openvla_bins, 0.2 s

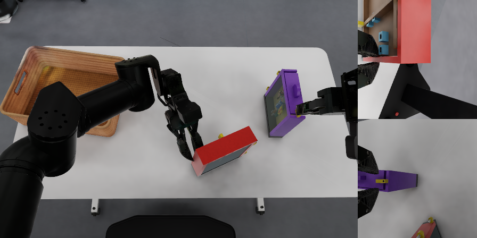R 350 -20 709, -4 13 99, -100 2 -4, 25. L 46 114 786, 28 87 41, -91 38 -18, 9. Camera 872, 2 -39 -92

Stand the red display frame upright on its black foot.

128 128 128 128 128 128 69 128 129 131 127 128 126 0
